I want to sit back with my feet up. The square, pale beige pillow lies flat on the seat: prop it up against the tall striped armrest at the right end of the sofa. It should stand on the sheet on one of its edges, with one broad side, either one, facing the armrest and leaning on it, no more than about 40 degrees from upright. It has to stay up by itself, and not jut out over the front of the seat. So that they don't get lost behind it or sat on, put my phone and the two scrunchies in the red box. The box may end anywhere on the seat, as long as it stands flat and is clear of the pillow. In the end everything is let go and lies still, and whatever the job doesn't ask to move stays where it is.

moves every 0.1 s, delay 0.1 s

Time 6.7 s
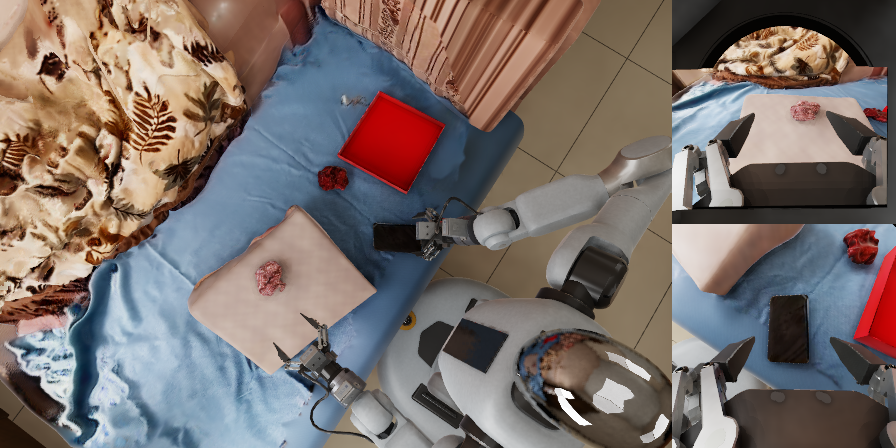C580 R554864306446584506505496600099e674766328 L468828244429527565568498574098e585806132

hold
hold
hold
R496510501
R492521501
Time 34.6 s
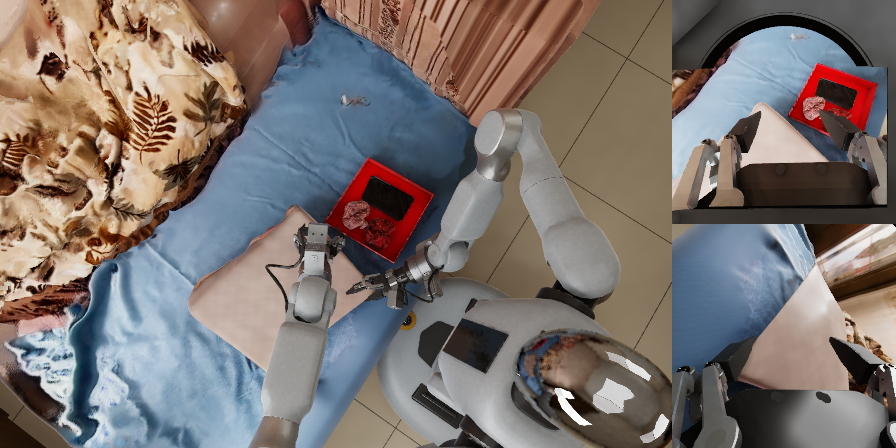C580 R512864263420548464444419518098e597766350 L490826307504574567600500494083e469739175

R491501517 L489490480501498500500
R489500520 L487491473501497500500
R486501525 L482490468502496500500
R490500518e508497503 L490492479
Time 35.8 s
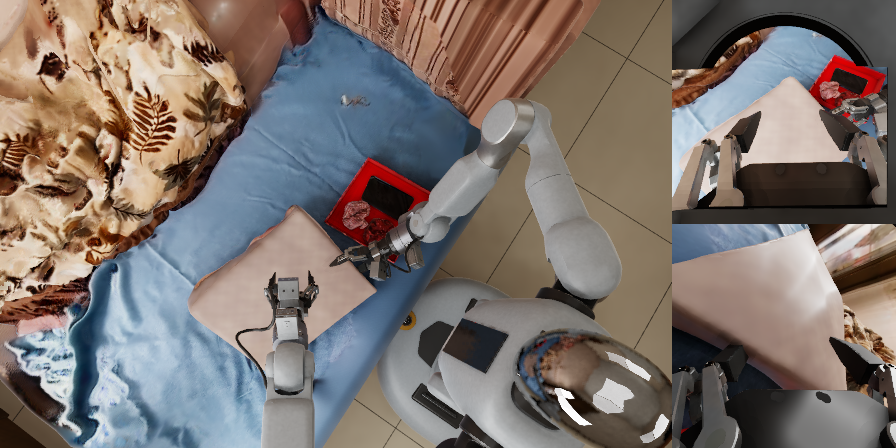C580 R501865282420548464444419518098e600760352 L472819276495571571600501506083e479734139

R491500517 L491497477501498500500
R490500518 L488497472502497500500
R488500522e505500501 L484498466502495500500
R491500517e506501501 L491499477
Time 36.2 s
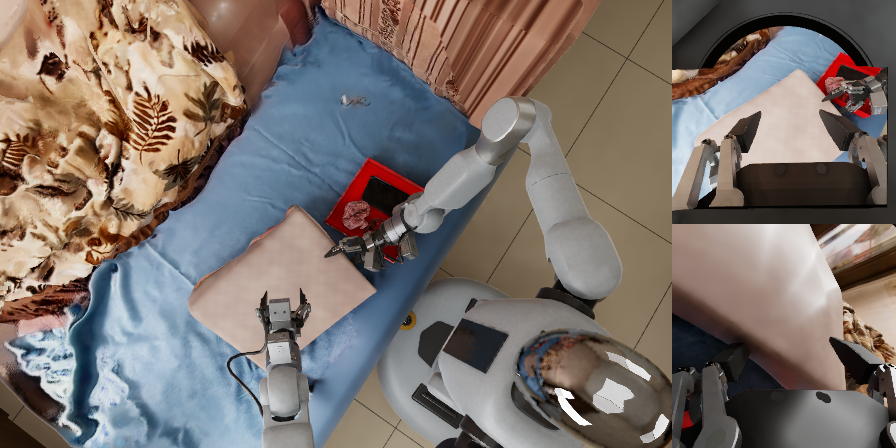C580 R497865288420548464444419518098e600758353 L467818265492569572599501510083e487735128

R499500502501500501500 L491497477501498500500
R506500488 L488497471502497500500
R509500481 L484498466502496500500
R507500485 L490499477
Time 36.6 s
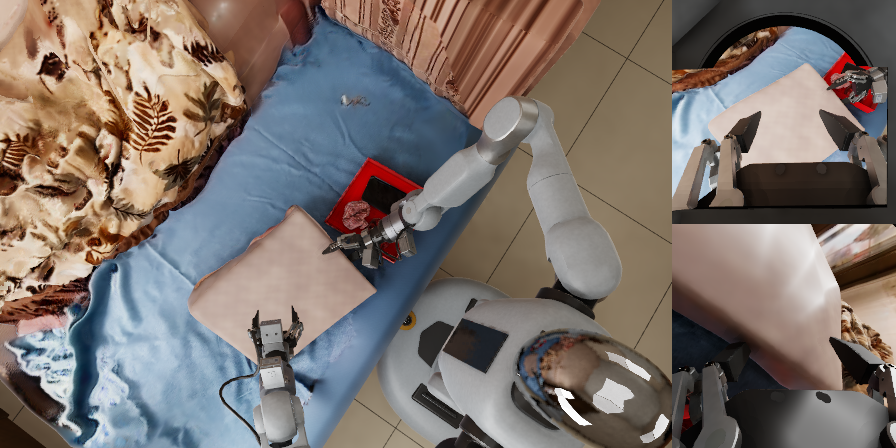C580 R496865289419547465445418517098e601759352 L463817254489568573599501514083e496737118

R502500480501499502500 L488498477501497500500
R497500475503499504500 L486498471502496500500
R497500466503498504500 L482498465502495500500
R497499476502499503500 L488499476501497500500
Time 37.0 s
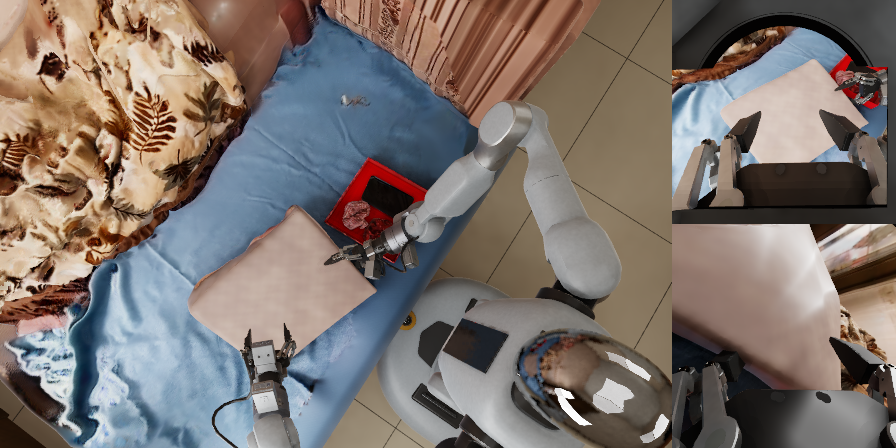C580 R497865281418546465447416514098e599762351 L458817243486566574598501518083e505740110

R493499476503499504500e494517493 L487498476501497500500
R488500472505498506500e489521489 L486496471502497500500
R485499465505497508500 L481497464502495501500
R488499476503498506500 L487498476501497501500
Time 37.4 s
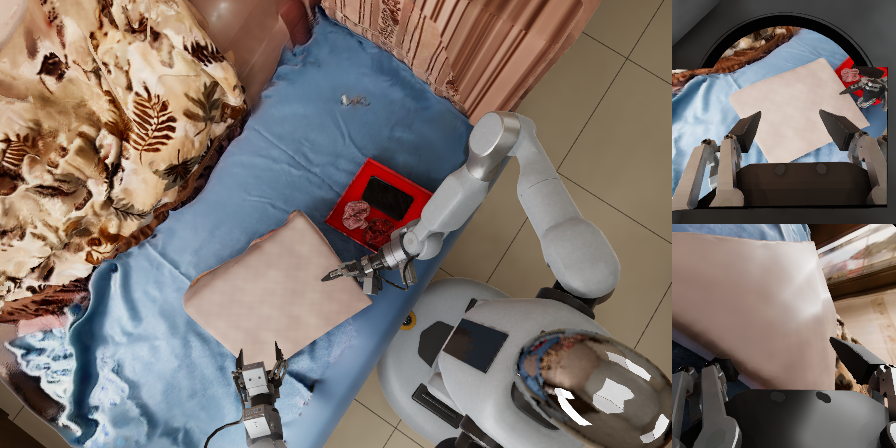C580 R494865270416542466453412507098e594769348 L453816232483565574598500522083e514742105

R489500477504499505500 L487498476501497500500e514497493
R486501475506499506500 L485497471502497500500e517496492
R485499468505498507500 L483500465501495500500
R489500478503499506500e492518487 L487500474500496500500
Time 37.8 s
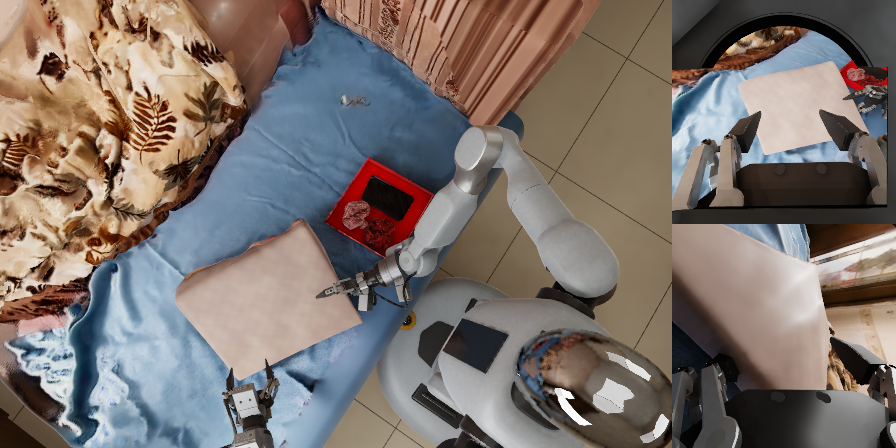C580 R489865260413537467460408500099e588775342 L447815221480563575597500526083e520742101

R491500482503499505500e496516489 L491499483
R491501485504499504500 L494499487501499500500
R490499484503499503500 L494499487
R492500488502500503500 L495500489500498500500
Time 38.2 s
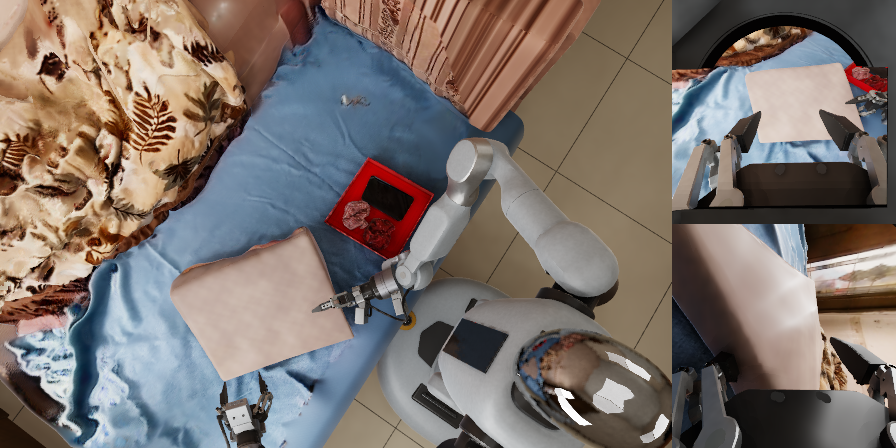C580 R485865252412533467466406495099e584781338 L444814215478563575596500528083e524743100

R494500490502500503500 L496500492
R495500492 L497500493
R495499493501499502500e504509496 L497500493
R495499494502500502500e505510496 L497500493501499500500
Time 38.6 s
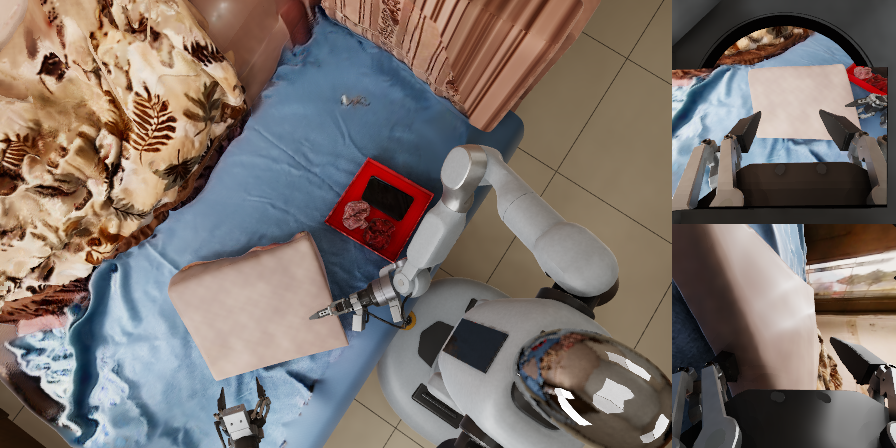C580 R483865248411531466469405492099e582783335 L443814212477563575596500529083e526743099

R496500496501501502500 L497500494
R496500495501500502500 L498501494
R496500497 L499501496
R497499499 L499501497
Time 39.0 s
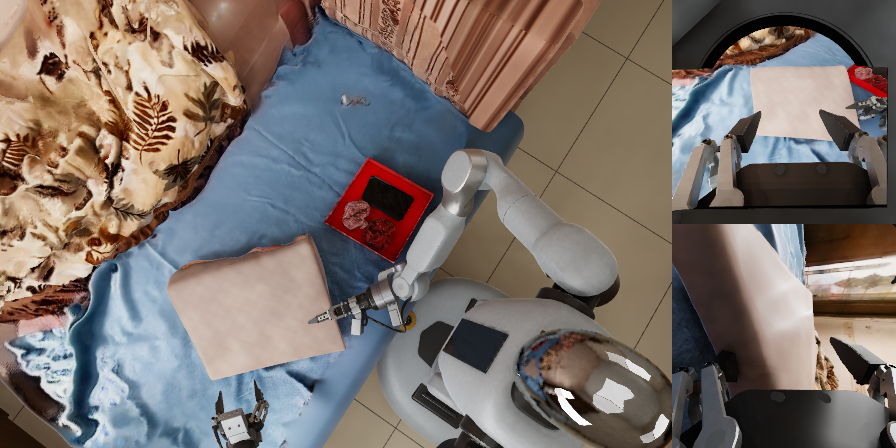C580 R482866246411530467471405491099e582786333 L442814210477562575595500530083e527743099

L500500498
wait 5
R499499501500500500494
R500500501500500500494
R500500501500500500488
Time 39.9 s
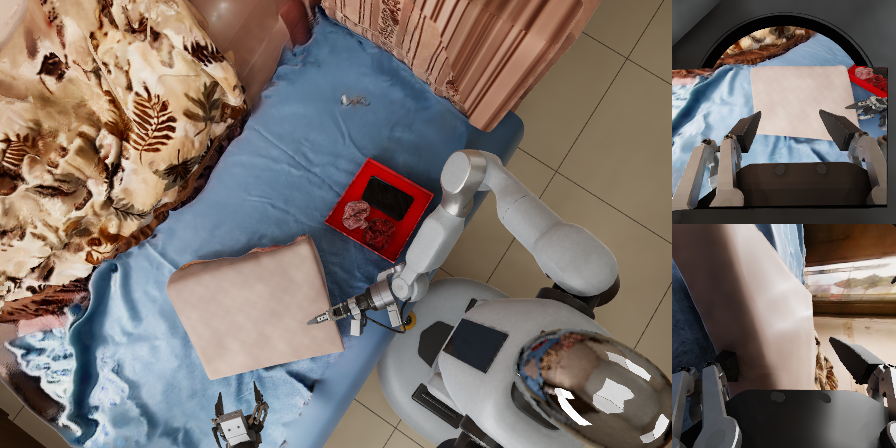C580 R482866245411530467472405491096e582786333 L442814210477562575595500530083e527743099

R500500501500500500488
R500499500500500500488
R500500500500500500488
R500500500500500500488
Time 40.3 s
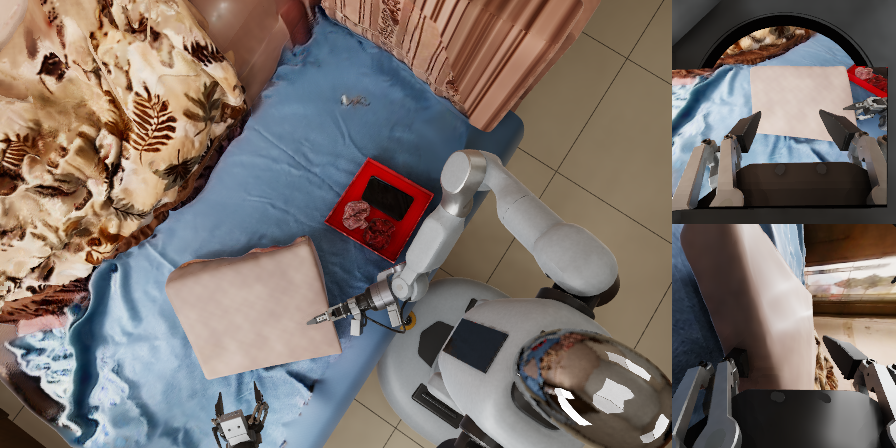C580 R482866245411530467472405491082e582786333 L442814210477562575595500530083e527743099

R500500500500500500488
R500500500500500500488
R500500500500500500488
R500500500500500500488
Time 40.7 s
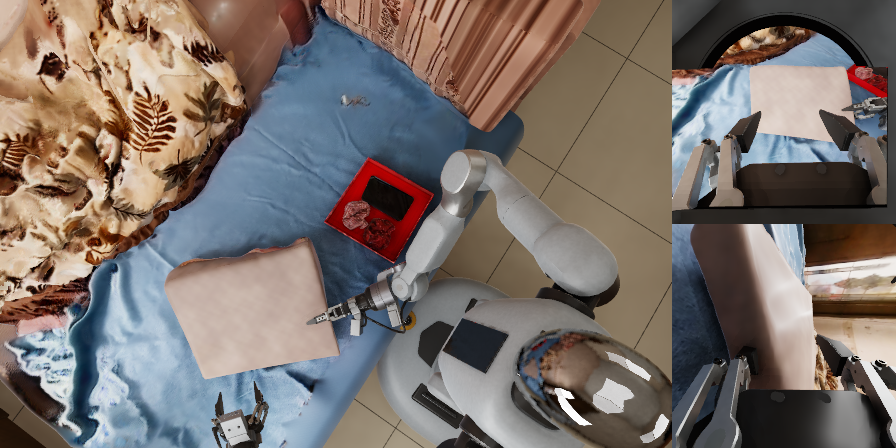C580 R482865245411530467472405491067e582786333 L442814210477562575595500530083e527743099

R500500500500500500488
R500500500500500500488
R500500500500500500488
R500500500500500500488
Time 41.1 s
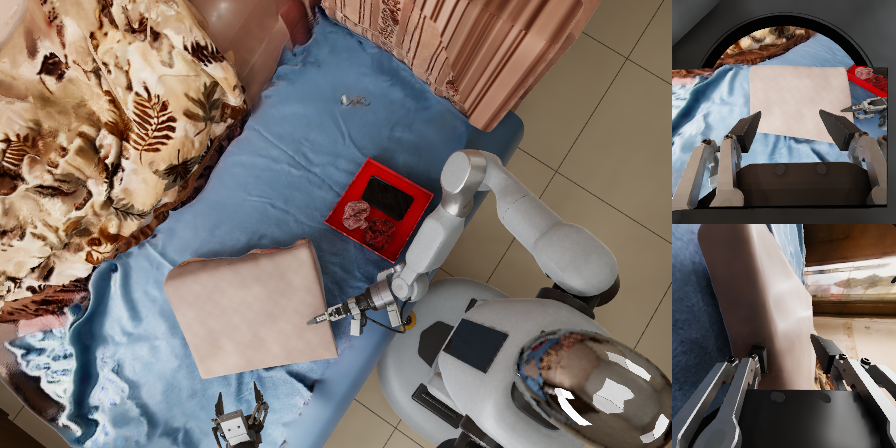C580 R482865245411530467472405491051e582786333 L442814210477562575595500530083e527743099

R500500500500500500488
R500500500500500500488
R500500500500500500488
R500500500500500500488
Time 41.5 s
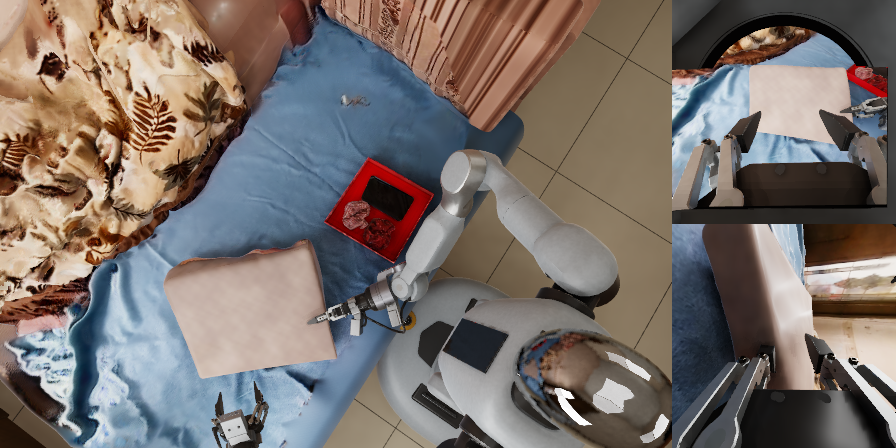C580 R482865245411530467472405491036e582786333 L442814210477562575595500530083e527743099

R500500500500500500488
R500500500500500500488
R500500500500500500488
R500500500500500500488
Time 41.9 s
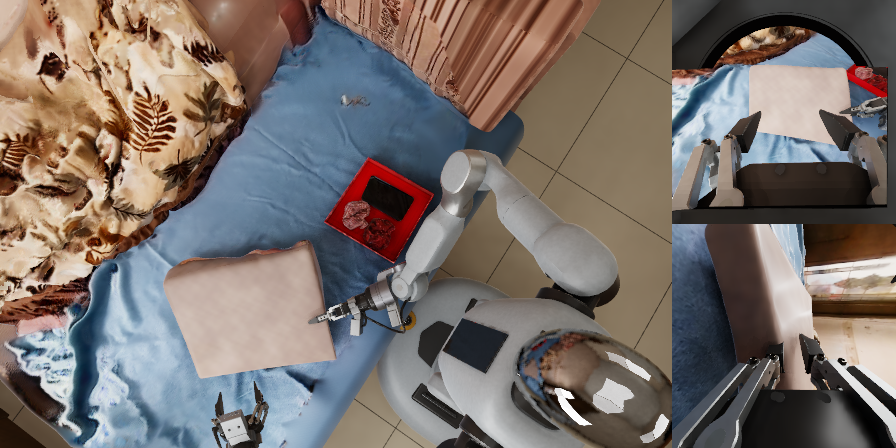C580 R482865245411530467472404491020e582786333 L442814210477562575595500530083e527743099

R500500500500500500490
R500500500500500500492
R500500500500500500494
R501500500500500500495
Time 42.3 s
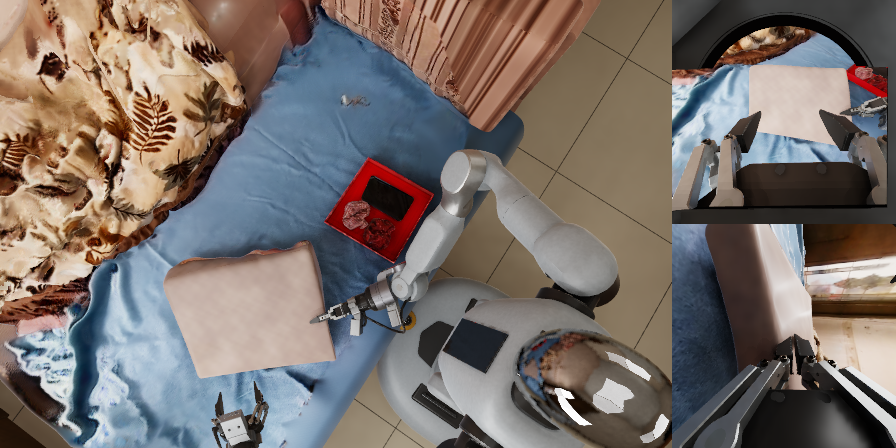C580 R482865245410529467472404491005e582786333 L442814210477562575595500530083e527743099

hold
R501502501
hold
hold
R501501500500500500504
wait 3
R512496504500500500490 L505515498497501500487
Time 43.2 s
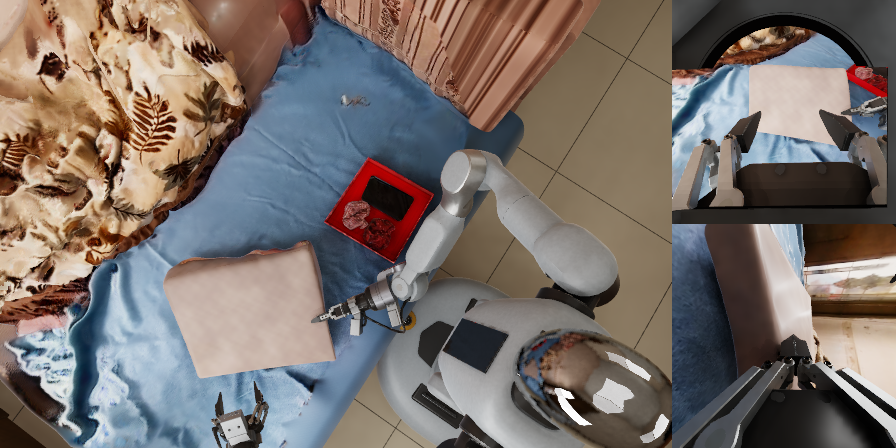C580 R482865246410529467472404491000e583786333 L442814210477562575595500530083e527743099

R524491509 L510529497494503499487
R527490508 L514536498493504498491
R521489504 L512535498493504498500
R518490504e523498510 L512536497493504498500
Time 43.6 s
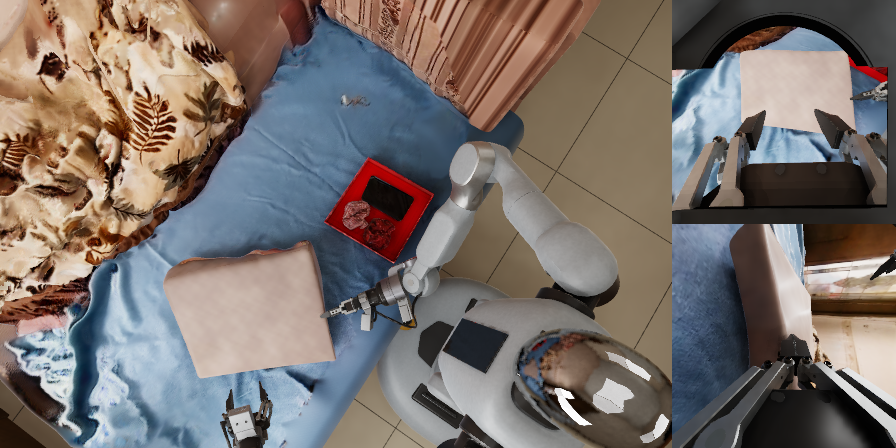C580 R490863249410530467472405490000e588784337 L446825208480568571596501526071e524742100

R513493503e522501507 L508524498495503499500
R513494504499500499540 L508524498495503499500
R514491503500499500540 L509530498494503499500
R517492506500499500540 L512536497493504498500
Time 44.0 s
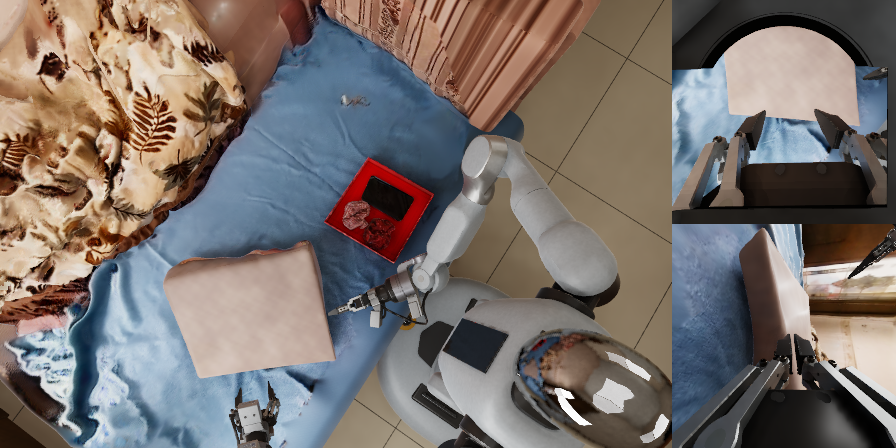C580 R496861251410530467472405490017e595783340 L450836207485574565598501522071e520741102

R512495504500500500540e520499505 L508524497495503499500
R512495504500499499540e523500505 L507524498495503499500
R513494506499499499540 L509531498494504499500
R515493509499499500532 L513536497493504498500
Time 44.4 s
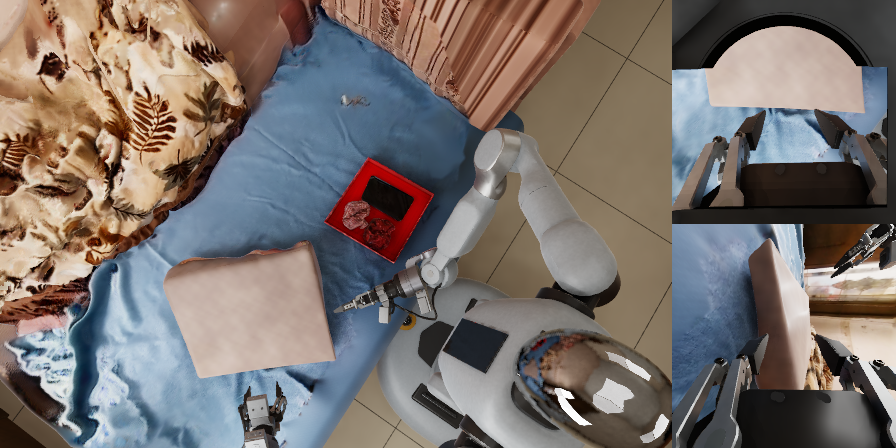C580 R501859254411531466471405489073e602781343 L454848206489580560599501517071e514740105

R511495504499499500519 L508525497495502499500
R512496506500499499508 L505525500495502499500
R516494509500498499500e525492507 L504532502494502499500
R514496510e527494505 L505528502495502499500
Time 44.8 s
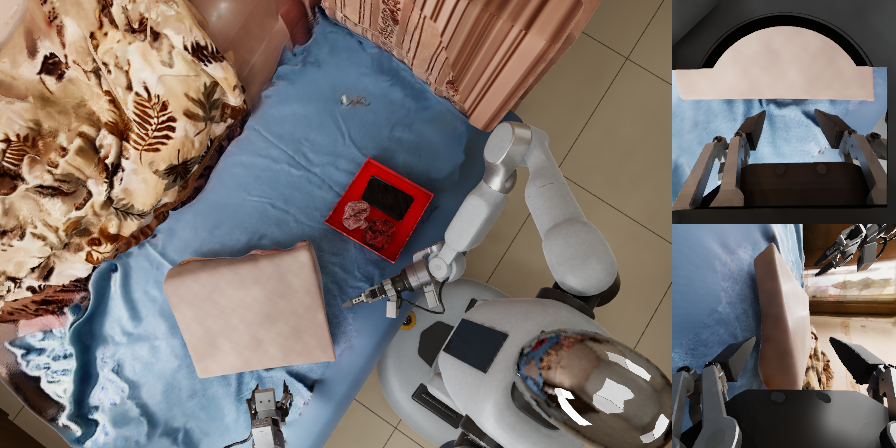C580 R507858258412532465470405489098e608778346 L457859206493584554599500513071e506741109

R514497511500499499500 L502528503496501499500
R515495511500497499500 L499533506496500500500
R512497510 L500524505e486511513
R511496510501498500500 L499522507498500499500e488514512
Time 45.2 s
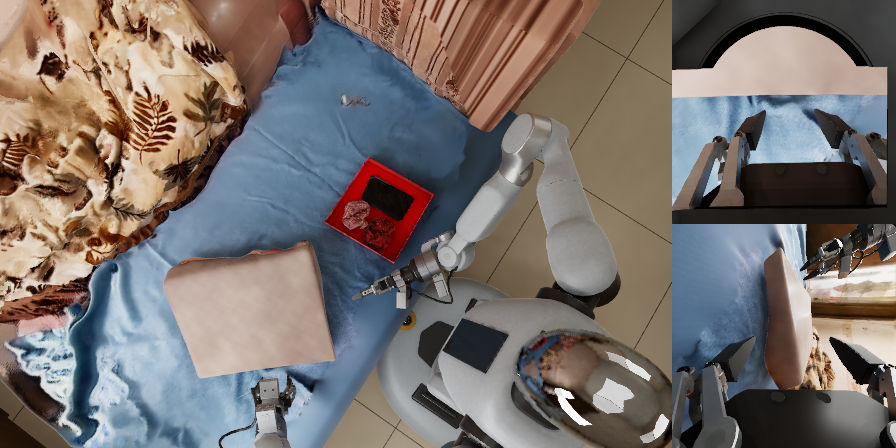C580 R513857263413534463469406488098e617774348 L458871208494587549599500511071e497743117

R515495510500497499500e523489504 L496525513497500499500
R517496515e526487504 L502519523498498500500
R516496515500499499500 L506508527499494501500
R515496511500498499500 L517502529500491500500
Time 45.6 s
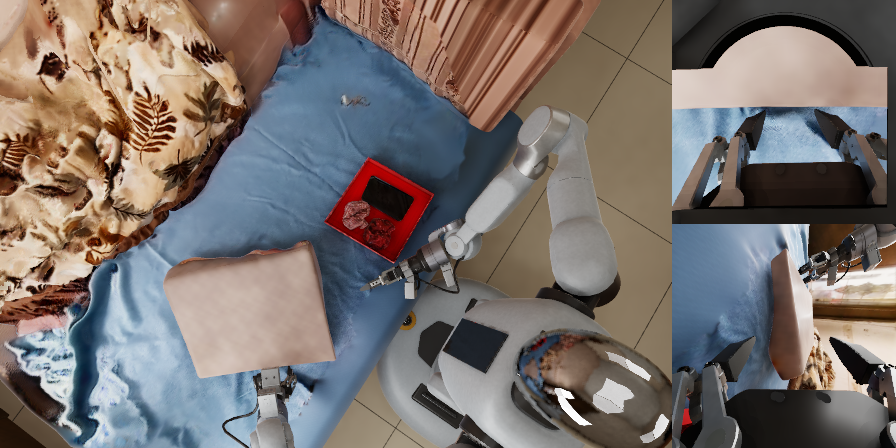C580 R519856268415535461468406486098e624769350 L458879214493589546599500515071e491748123

R515497512501498499500 L526499533501489499500
R509497507 L520498523501493499500
R509497507500498499500 L519499522501493500500
R510496507 L517499525501489501500
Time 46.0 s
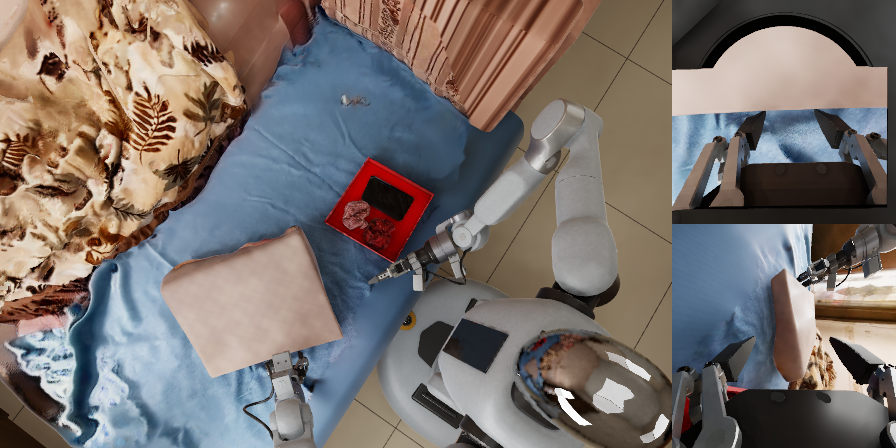C580 R524856273416537460466407484098e630764351 L465879223487589544596500529071e489751127

R511497511501498499500 L524498532501490499500e494518513
R512497509 L521498531501491499500e494520514
R511496510500498499500 L518499530501489500500
R512497509 L518499533501489500500
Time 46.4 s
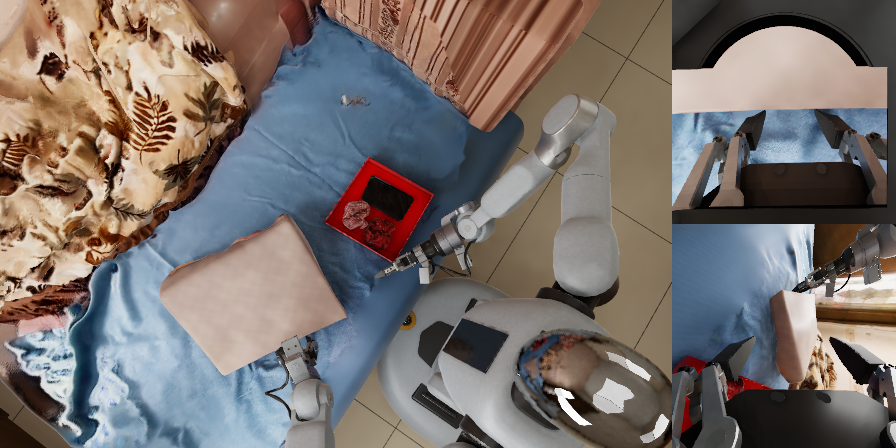C580 R529855277418539458465408483098e635759352 L471879233479589541590501544071e486757132

R510497509500498500500e516492498 L517498534501490500500
R511498508e516493497 L513498532501490500500
R508498509501499499500 L512498533501489500500
R506498506 L511499535501488500500
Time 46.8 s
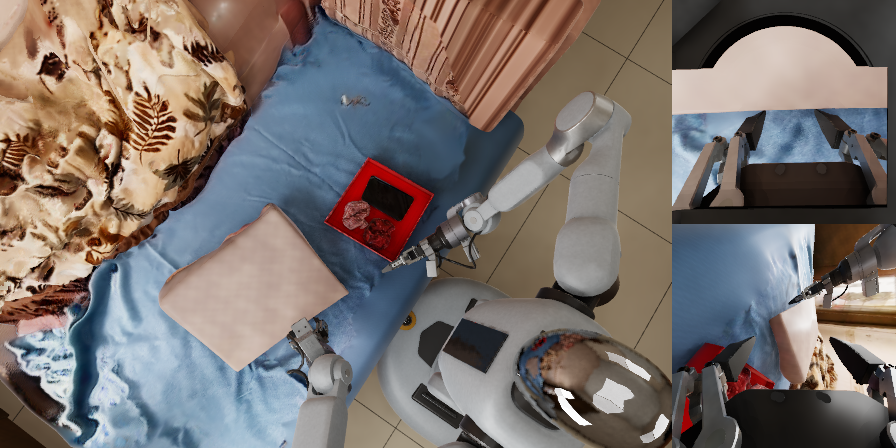C580 R534855281419540456465408482098e640756351 L477879245473589537581501558071e482766142

R504497505 L509499535501489500500e498529530
R505497504 L505499531501489500500e501528528
R506498504500498500500 L503500533501487500500
R506499505 L503500537501487500500
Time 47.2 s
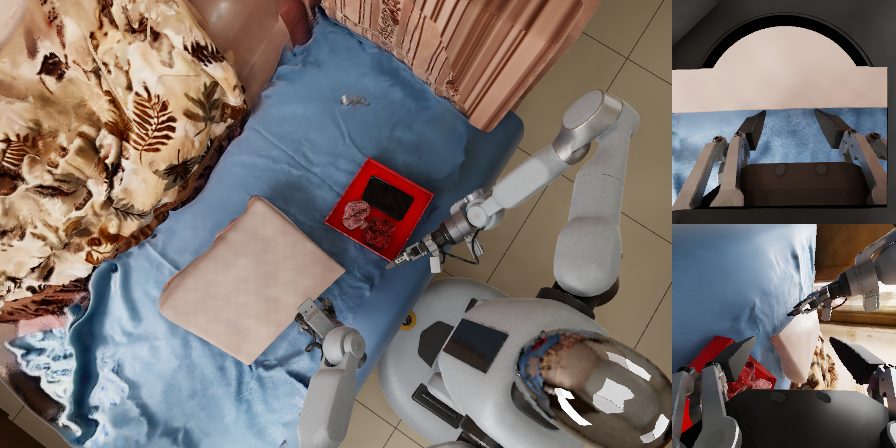C580 R536854283420540456464408481098e643754351 L481879257467589532570500571071e481776154

R503499504 L501499526501492500500
R504499504 L498500521500492500500
R505498504500499499500 L498501524499489500500
R503499503 L506489518501493501500
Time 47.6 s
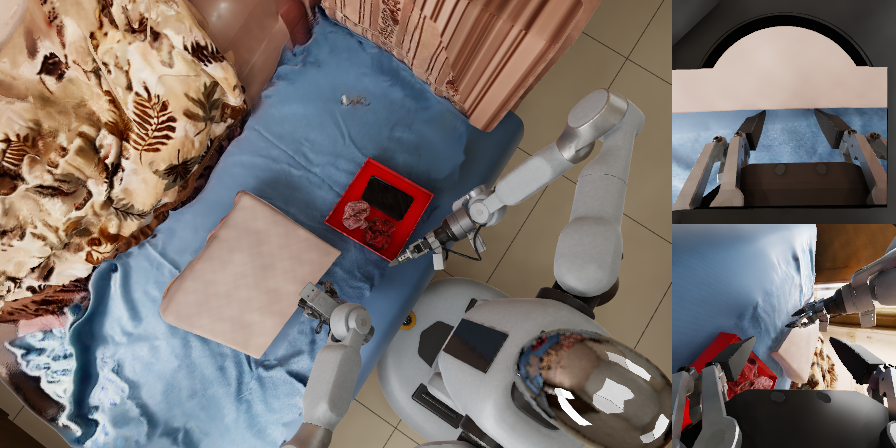C580 R538854285420541455464409481098e645752350 L482879268463589527560500580071e481783165

L510481499e502503498
R499499498 L509473487501501501500
R499499498 L506468486502504501500
R499499498 L501472488502503502500
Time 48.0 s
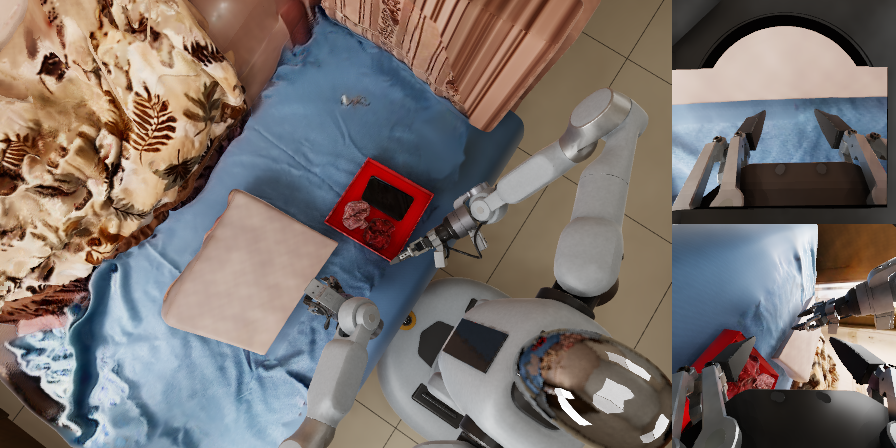C580 R539854286421541455464409481098e645751350 L484871267461588527558500582071e482784166

R500499498 L498472489502504502500
L497469487503505503500
L492466485503505503500
L496468487503505502500
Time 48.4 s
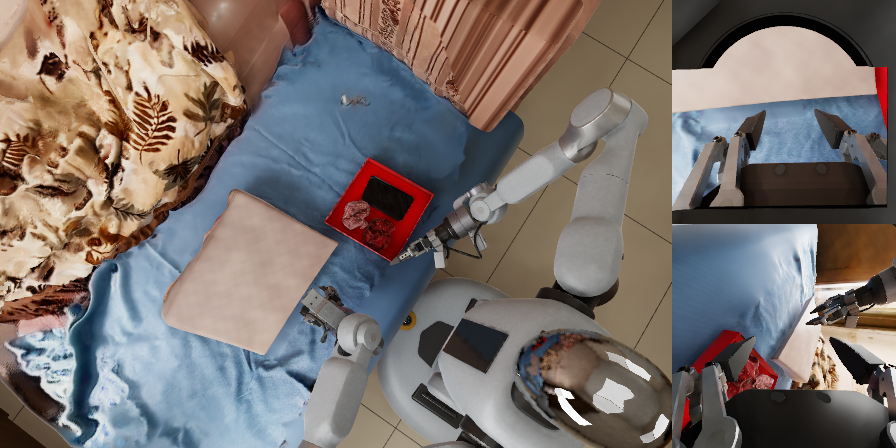C580 R539854285421541455464409481098e645751350 L482859261460586532562500578071e481776156

L495471488503504503500
L497476490502504503500
L498481492502504502500
L498487496
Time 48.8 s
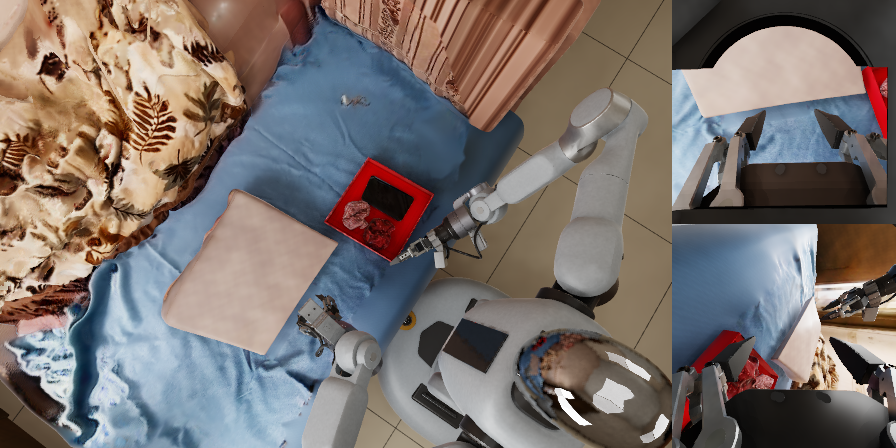C580 R539854285421541455464409481098e645751350 L480849256459583537567500575071e481769147

L498490496
L499490497501502501500
L498490496
L499492496
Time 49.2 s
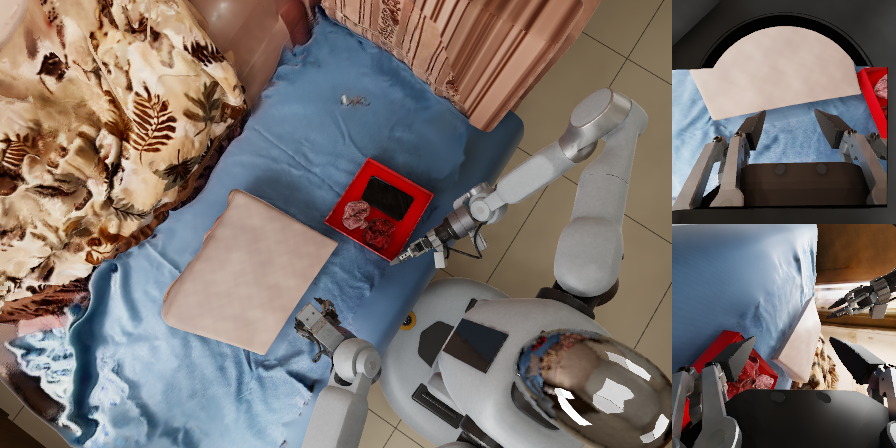C580 R539854285421541455464409481098e645751350 L480845254458582539568500573071e482766142

L499493498501501500500
L498493498
L497493497500501501500
L499494498
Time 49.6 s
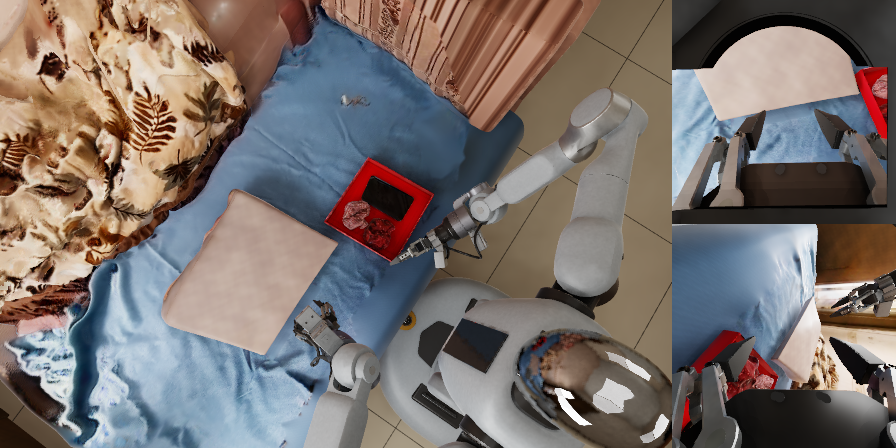C580 R539854285421541455464409481098e645751350 L479842253459582540569500572071e483764140

L500496499
hold
hold
hold
